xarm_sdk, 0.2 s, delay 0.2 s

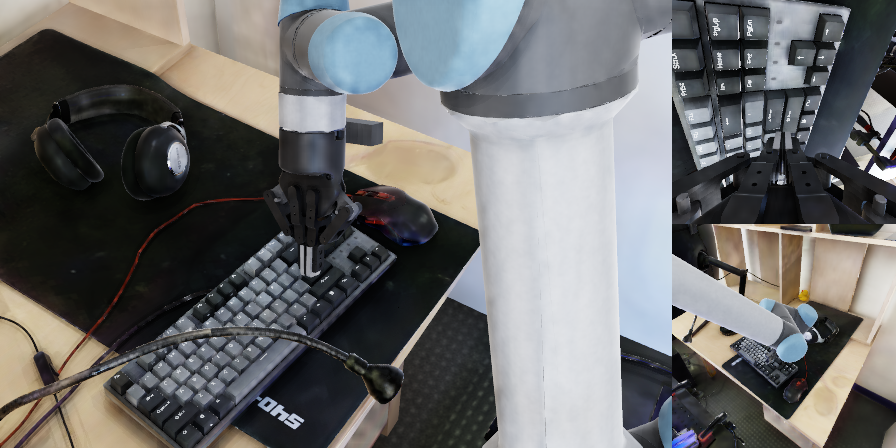R 462 -135 67, -24 45 -86, -96 2 28, 1. Camera 88 448 852, 35 -60 -72, -86 -50 0
arm.set_servo_cartesian([461.9, -134.9, 66.6, 162.1, 25.3, -99.1])
arm.set_gripper_position(12)

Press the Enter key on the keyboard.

arm.set_servo_cartesian([459.9, -145.5, 64.9, 162.0, 25.1, -99.2])
arm.set_gripper_position(2)
